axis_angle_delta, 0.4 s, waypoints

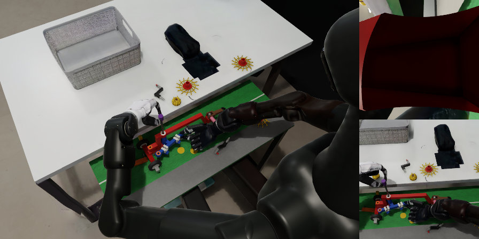R 462 89 -56, 45 89 2, -1 3 -100, 16, tips 1 92 166, -1 129 182, -14 93 121, -32 100 124, -51 106 119. L 468 162 105, -19 -46 -87, 86 -50 7, 16, tips -4 103 162, -4 145 167, 12 111 112, 28 109 113, 48 110 110. Camera -14 345 882, 48 -26 -84, -47 -88 0

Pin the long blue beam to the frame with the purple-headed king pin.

right position: 0.0 0.0 0.0; rotation: -0.04 0.86 0.51 0.1; gripper: 0.0; thumb: 0.0 0.0 0.0; index: 0.0 -0.1 0.0
left position: -0.2 -0.2 1.0; rotation: 0.55 0.83 -0.09 0.8; gripper: 0.0; thumb: 0.0 0.0 0.0; index: 0.0 0.0 0.0; middle: 0.0 0.0 0.0; ring: 0.0 0.0 0.0; little: 0.0 0.0 0.0
